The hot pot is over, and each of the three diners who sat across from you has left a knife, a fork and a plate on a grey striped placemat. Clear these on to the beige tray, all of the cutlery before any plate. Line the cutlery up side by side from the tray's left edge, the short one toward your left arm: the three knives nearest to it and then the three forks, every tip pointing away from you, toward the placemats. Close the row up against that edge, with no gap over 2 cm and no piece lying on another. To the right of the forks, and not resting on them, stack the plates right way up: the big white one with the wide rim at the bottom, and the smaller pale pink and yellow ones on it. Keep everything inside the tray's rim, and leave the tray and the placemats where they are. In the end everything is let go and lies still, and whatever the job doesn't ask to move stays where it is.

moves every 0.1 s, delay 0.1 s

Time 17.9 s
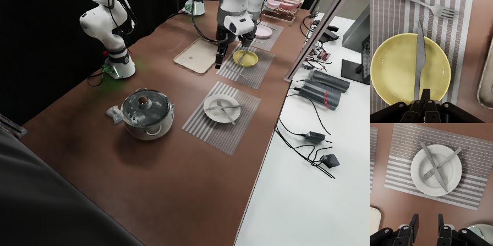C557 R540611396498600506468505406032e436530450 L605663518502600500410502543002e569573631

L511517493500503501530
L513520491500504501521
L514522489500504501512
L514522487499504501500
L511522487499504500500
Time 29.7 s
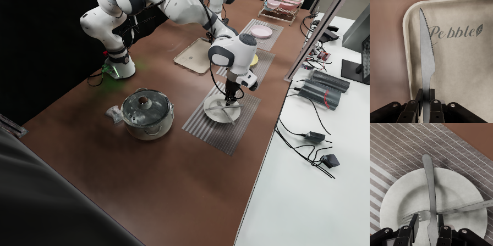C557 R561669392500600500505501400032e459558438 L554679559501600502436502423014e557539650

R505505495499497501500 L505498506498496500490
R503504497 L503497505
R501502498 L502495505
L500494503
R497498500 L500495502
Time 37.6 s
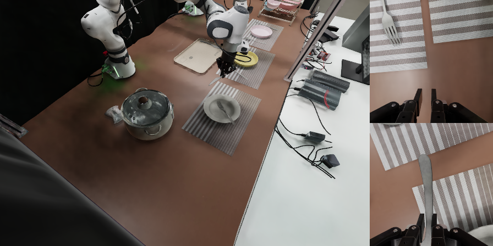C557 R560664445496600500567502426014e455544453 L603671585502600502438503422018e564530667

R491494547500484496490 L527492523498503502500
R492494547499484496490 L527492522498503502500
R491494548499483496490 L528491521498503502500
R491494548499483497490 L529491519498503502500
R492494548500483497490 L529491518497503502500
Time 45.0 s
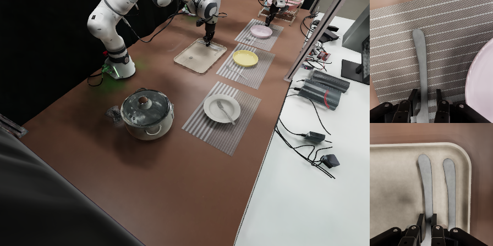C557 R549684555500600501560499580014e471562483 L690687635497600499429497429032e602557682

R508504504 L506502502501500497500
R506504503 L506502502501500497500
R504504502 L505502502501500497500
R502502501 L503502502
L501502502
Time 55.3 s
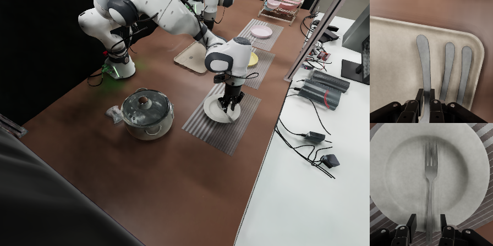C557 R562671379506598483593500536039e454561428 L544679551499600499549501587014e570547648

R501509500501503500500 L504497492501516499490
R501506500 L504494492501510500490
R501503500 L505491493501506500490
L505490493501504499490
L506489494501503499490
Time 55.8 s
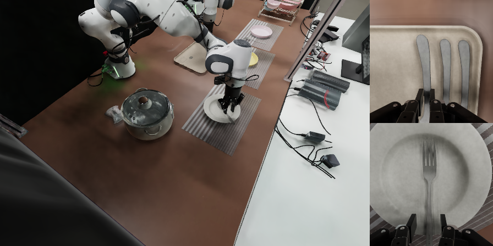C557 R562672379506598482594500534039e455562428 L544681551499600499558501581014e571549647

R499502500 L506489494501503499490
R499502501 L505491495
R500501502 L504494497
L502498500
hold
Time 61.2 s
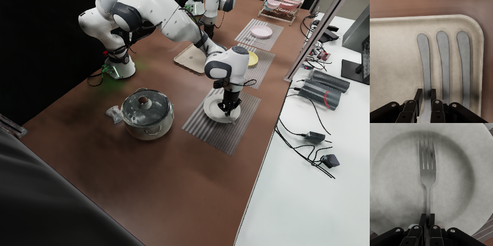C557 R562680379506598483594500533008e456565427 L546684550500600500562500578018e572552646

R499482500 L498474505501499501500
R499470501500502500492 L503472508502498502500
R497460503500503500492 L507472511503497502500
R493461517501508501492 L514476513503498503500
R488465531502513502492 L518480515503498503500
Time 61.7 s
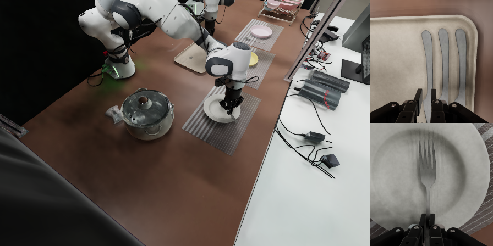C557 R564674379508598482595498532008e456563428 L548676548502600498561500580018e571548649

R484475544503516503492 L521485515503499503500
R481482552504517503492 L523488516503500503500
R480487555504517503492 L523490515503500504500
R478489554504518503492 L522490515503501504500
R477490553503518503492 L522491514502501504500
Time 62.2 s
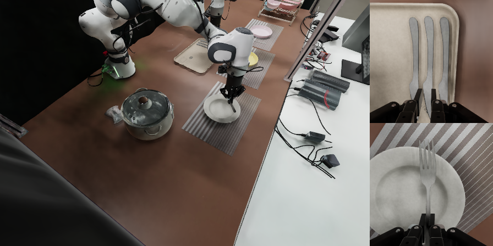C557 R564667395505598482599497511008e455555435 L559671551503600499557500582018e573544654

R477490551503519503492 L522492514502501504500
R477491551503519503492 L521493513502500504500
R477491550503518503492 L521494513502500504500
R477491549502518503492 L521494512502500504500
R477491548502518503492 L521494512502501504500
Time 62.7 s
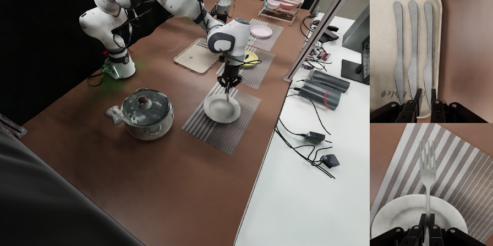C557 R562667412501599485600497491008e455550441 L569670553503600499556500583018e576543657

R477491547502519503492 L522495512502501504500
R478491547502519503492 L522495512502501504500
R478491546502519502492 L523496512502500504500
R478491546502518502492 L523496511502500504500
R478491546502518502492 L523496511502500504500
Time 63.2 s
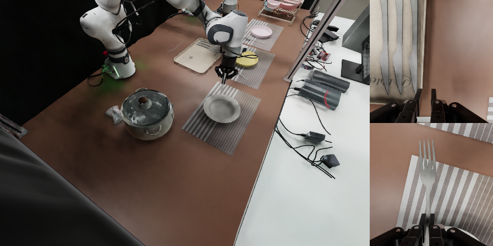C557 R560667430498599487595498469008e455546447 L579670556503600499554500584018e578543661

R479491546502518502492 L524496510502501504500
R480491546501518502492 L525496509501501503500
R480491546501518502492 L526496508501500503500
R480491546501518502492 L526497507501500504500
R480491546502518501492 L527497506501500504500
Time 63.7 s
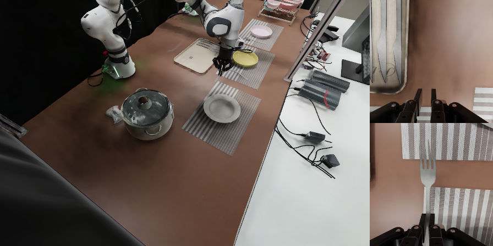C557 R557667449496599490586498449008e455543454 L589669560503600499552499585018e581543664

R481491545502518501492 L527497505501500504500
R481491545502519501492 L526497505501500504500
R482492545501518501492 L525498505501500504500
R483492546501518501492 L525499505501500505500
R483492546501518500492 L525500505501501505500
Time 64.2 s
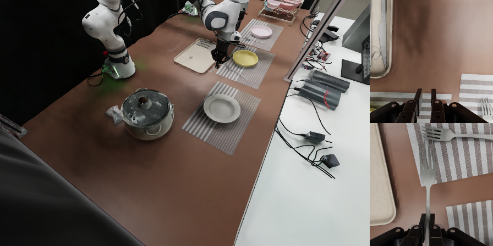C557 R555666466494600492572499431008e455541460 L601669562504600499550499587018e583543666

R484492546502518500492 L525500504501501505500
R484492545502518500492 L525501504501500506500
R485492545502518499492 L524502503501500506500
R486492545501518499492 L524503502501500506500
R486493546501518499492 L524505502500500506500
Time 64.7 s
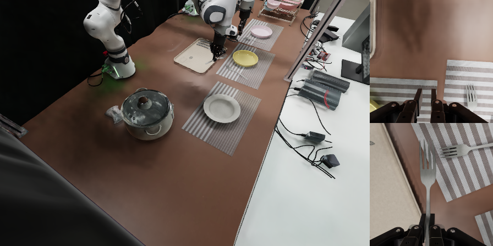C557 R552666484493600495555499416008e455540466 L612667565505600500548497588018e584544668

R486493546501518499492 L524505502500500507500
R487493546502518499492 L524506502500500507500
R487493545502518498492 L525506502500500507500
R487493544502518498492 L524506502500500507500
R487493544501518499492 L524506501500500507500
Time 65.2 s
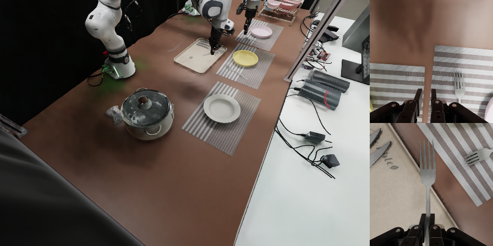C557 R550666503494600497535499406008e455540472 L622667568505600500546497589018e587545669

R487493544501518499492 L524507501500501507500
R488494544501518499492 L524507501500501507500
R489495544501518499492 L525508502500500507500
R491498543501518499492 L525509502500500507500
R492500543501518499492 L525510502499500507500
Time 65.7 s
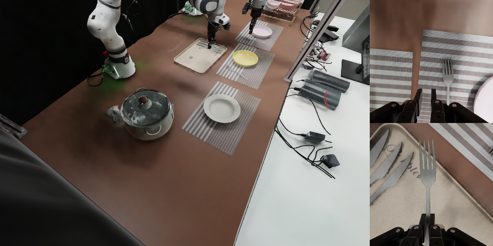C557 R546666523495600498511499401008e455540479 L634667570505600501544497590018e590548670

R494503542501518499492 L524511502499500507500
R495507542501518499492 L524512502499500507500
R497511537502518499492 L524513502499500507500
R499513532502518499492 L524514502499500507500
R500514525501519499492 L522515501500500507500
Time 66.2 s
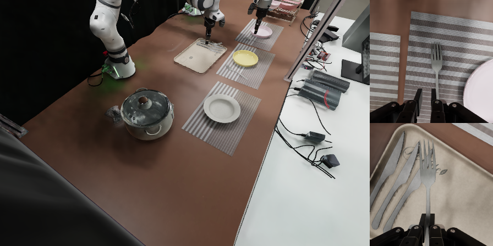C557 R543668537497600499491499400008e455541485 L644668572505600501542497591018e593551671

R501514519501519499492 L519516501500500507500
R502513514501518499492 L515517500499500507500
R502512511501518500492 L512517499499501507500
R502510507501518500492 L508517499499501506500
R502509506501518500492 L506517499500500506500
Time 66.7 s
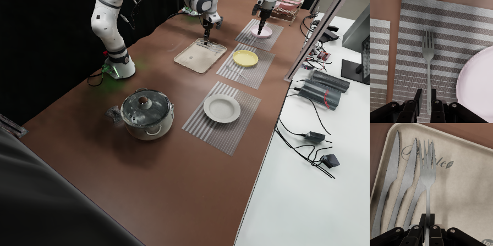C557 R543674543499600499469499405008e457544490 L651671574505600501540498591018e596555670

R501509504501518499492 L505517499500500506500
R501509504501518499492 L504518499500500506500
R500509503500518500492 L503519498500500505500
R499509503500518500492 L501519498500500505500
R499506503501513500492 L500517497500501505500
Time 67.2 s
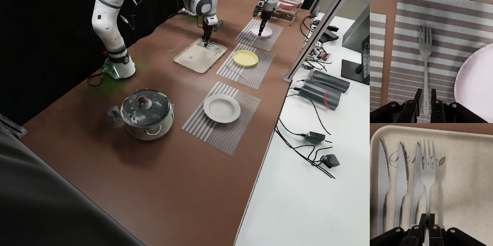C557 R543677544501600499449499414008e458545492 L653674574503600501539498592018e597557670

R500503503501507500492 L500514496500501505500
R500500502501504501492 L500512496500501504500
L500511497500501504500
L499511497500501504500
L499511497500501504500
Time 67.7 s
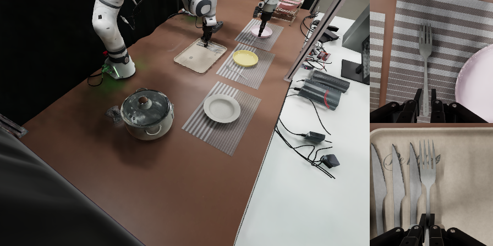C557 R543679544501600498442499419008e458546494 L653675574503600501538498592018e598559670

L499510498500501504500
L499507498500501503500
L499503499
hold
R499500498 L499498500
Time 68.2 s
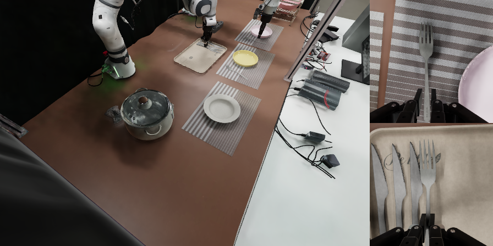C557 R543678545501600499440500420008e458546494 L653678574500600501539500592018e599562669

R499500498 L499497500
R499500498 L499498501
L499499502
L500499502
L500499502
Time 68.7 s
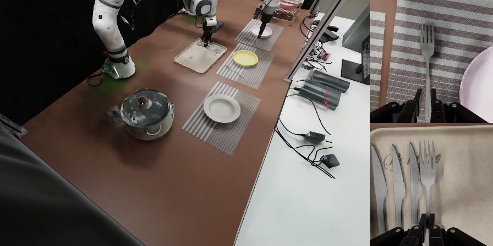C557 R543679544500600499441500419008e458546494 L653678573499600500539500592018e599562669

L500499502
L500499502
L500499502
R500502500 L499504502500500500511
R500505499 L498510502500500500511
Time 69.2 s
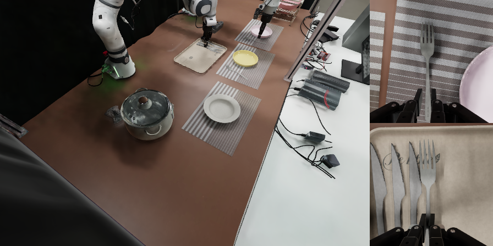C557 R543678544500600499441499419008e458546494 L653678573499600501539500592019e599562668

R500507499 L497514501500500500509
R500510498 L496517500
R501511499 L496517498
R502511499 L497517496
R503511501 L499516495
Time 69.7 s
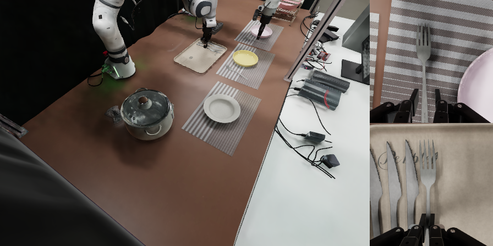C557 R542681543499600498441498419008e459547494 L653681575498600503539498592029e600563668

R504511502 L500516494
R506511503 L501516494497499499500
R506512503 L501516493497499499500
R507509503 L501513493497500498500
R507507503501500497492 L502510493497500498500
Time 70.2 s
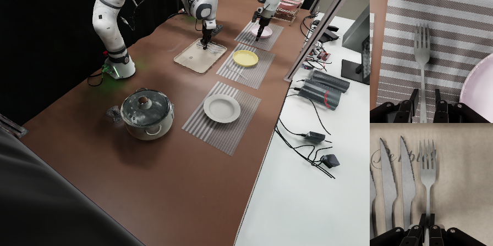C557 R542684543497600498441497420008e460548495 L652685575498600502539499592029e600564668

R507504504501500497492 L502508493498500498500
R506503504501500497492 L502507493
R506503503501500497492 L502506493
R505503503501500497492 L502506494
R504503502 L503506495
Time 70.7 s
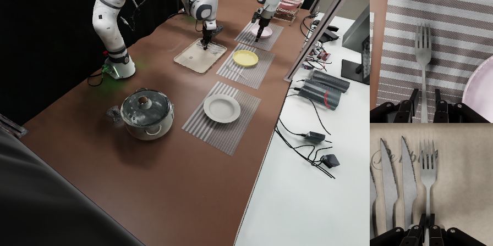C557 R543684544498600499441498420008e460549495 L652685575498600502539499592029e600565667

R502502501 L503505497
L502503498
L502501499
hold
hold
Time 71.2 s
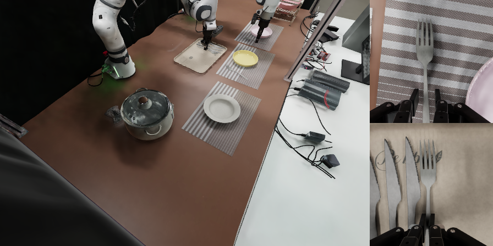C557 R544685544500600500441500419008e461550495 L653687574499600501539500592029e601566667

hold
hold
hold
hold
R499500499500500500514 L499499499500500500472
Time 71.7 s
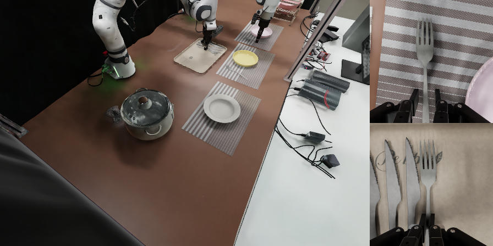C557 R544685544500600499441499419008e461550495 L653687574500600501539500592029e601566667

R499500500500500500506 L499499499500500500472
R499499500500500500506 L499499500500500500474
L499500500500500500484
R499496500 L499500500500500500492
R499493500 L499500500500500500492
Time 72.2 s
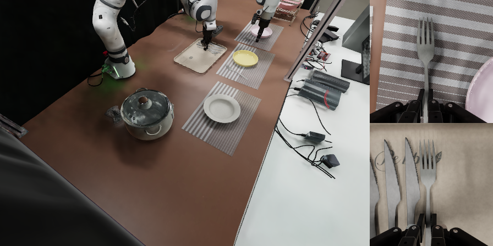C557 R544685544500600499441499419013e461549495 L653687574500600500539500592009e601566667

R499488500 L499498500500500500492
R499483500 L499496500
R499476499 L499489500
R497471499500501501500 L499482500
R500466490 L499471501500499500492
R503463482499502503500 L499461504501497501492
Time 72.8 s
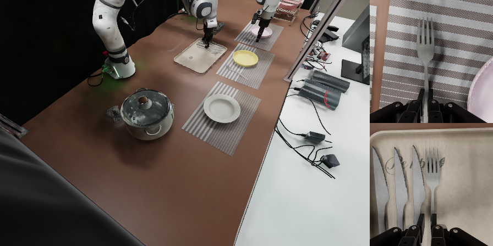C557 R546680544503600500441501419013e459548494 L653685572500600499539500592009e600565667

R510467471500502503500 L493457506501490501492
R515472465500502504500 L486456506502483502492
R519480462501501504500 L474463504502478503492
R522485462501500504500 L463469504502476503492
R523490463502499504500 L454476502502475503492
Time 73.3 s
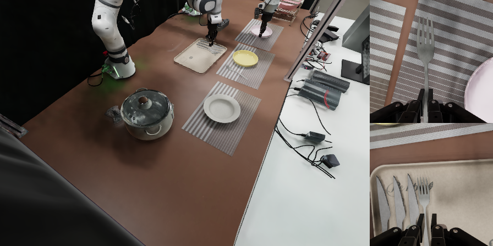C557 R553671533504600498437501422013e457544490 L652673569501600498523502597009e598560668

R524492465502499505500 L450481502502474502492
R525495467502499505500 L447483501502474502492
R526498469503499505500 L447485500502474501492
R526501472503499505500 L447487499501474501492
R526502473503498505500 L448489499501474501492
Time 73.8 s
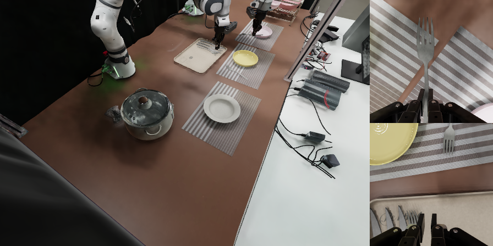C557 R562667517504600497435500424013e459545485 L635669564500600499491501600009e591553665

R525502475503498504500 L450491499501474501492
R524502476503499504500 L451493500501473500492
R523502477503499504500 L452493500501473500492
R522502478503499504500 L452494499501473500492
R521502480504499504500 L453493499500473500492
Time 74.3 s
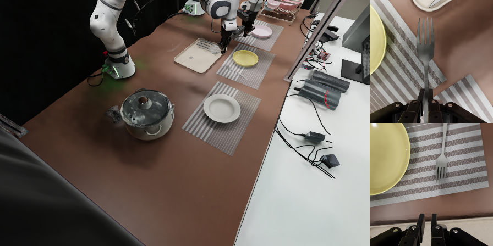C557 R571668505503600496434499425013e463549481 L617668559499600500459500591009e585548662

R521502480504499504500 L454493499500473500492
R520502481504498504500 L454493499500473500492
R519502482504498504500 L454493499501473500492
R518502483504498504500 L454493499501473500492
R518502484504499504500 L454493498500473500492
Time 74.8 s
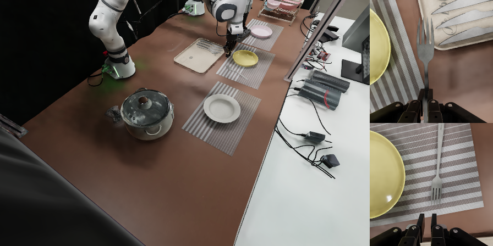C557 R578668496503600496433500426013e467554478 L599668554500600500432500573009e577545657

R517503485504499504500 L454493497500473501492
R516503486504499504500 L454493497500473501492
R515504487504499504500 L455493497500473501492
R515504487504498504500 L455494497500473500492
R514504488504498504500 L455494497500473500492
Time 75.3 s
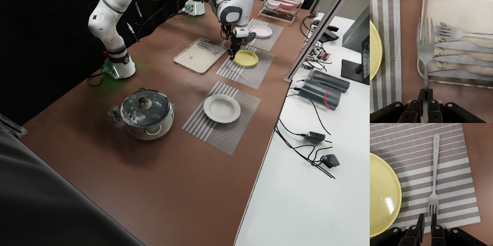C557 R584668488503600496431499428013e470559476 L579668548500600500410500544009e569543652

R514504488504499504500 L455494497500473501492
R513505489504499503500 L456494496500473501492
R513505490504499503500 L457495495500473501492
R511505491504498503500 L457497494500473501492
R511505491504498504500 L457498492499473501492
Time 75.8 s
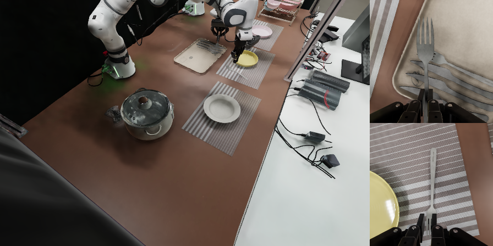C557 R589669482503600496430499429013e473564475 L563668544500600501401500516009e563543648

R510505491505498504500 L458500491499473501492
R510505491505499503500 L460502490499473501492
R509506492505499503500 L466505490500473502492
R508506493504499503500 L470507490500473502492
R508507494504498503500 L477510491499473503492
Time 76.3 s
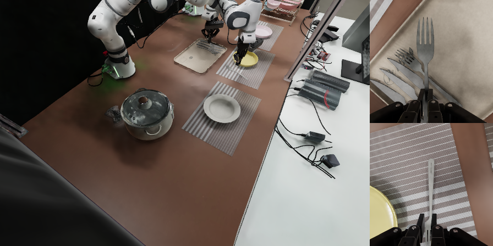C557 R592670478502600496428499430013e475569473 L547670541502600500401502483009e555544644

R507507495504498503500 L481512492499473503492
R507508495505498503500 L486513493499473503492
R506508494505499503500 L489512494500473503492
R505508495505499503500 L491510495500473503492
R504508496505499503500 L493509495499473503492
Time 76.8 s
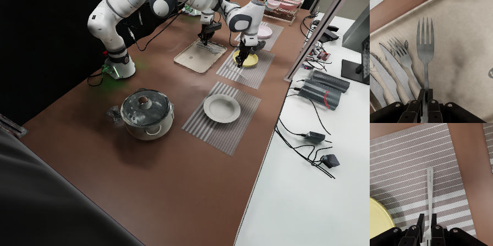C557 R595673474502600496427499432013e477575473 L541674539502600500414502450009e551546640

R503509498504498503500 L494508495499473503493
R502509499504498503500 L495508496499473503492
R501510500504498503500 L496509497499474503492
R500510500504499503500 L496509497499476503493
R499507501504499503500 L497506497500483503492
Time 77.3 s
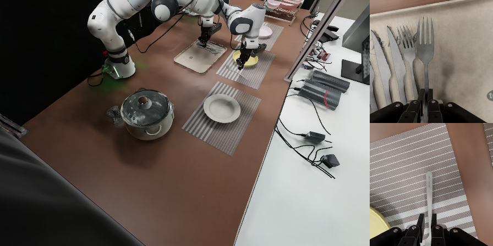C557 R597675473502600496426499432013e478579472 L540678538502600500432502427009e549547638

R498505502504498503500 L497503497500490503492
R498502503504498503500 L498501497500494503493
R498501503504498503500 L498499497500496502492
R497501503504498503500 L498499498500497502493
R497501503504498503500 L498499498500498502492
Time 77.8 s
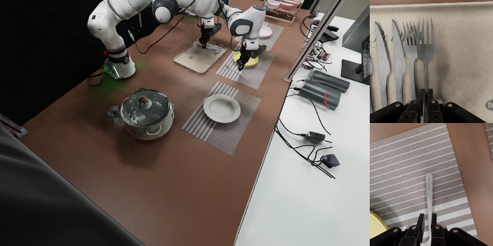C557 R597676472502600497426499433013e478580472 L540679538502600500440501420009e548548638

R498502502504498503500 L498500499
R499502500503498502500
hold
hold
hold
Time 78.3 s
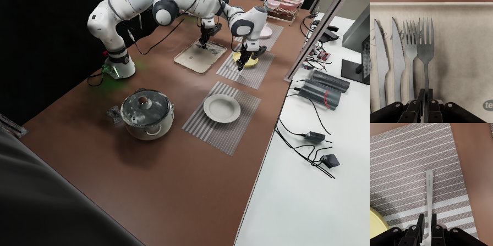C557 R597677473499600500427499431013e479583472 L539679538501600500442501419009e548548637

hold
R499498501
R499498501
R499499501
R499499501
